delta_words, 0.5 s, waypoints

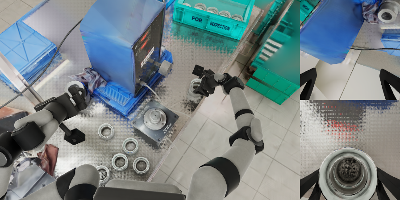R 237 1061 598, -53 82 21, 36 0 93, 69. L -235 669 336, 10 62 78, -88 42 -22, 89. Camera 1115, 1 90 44, 100 -1 0

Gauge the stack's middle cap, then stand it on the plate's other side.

R left 45 up 63 near 37 ccw 11 close 41
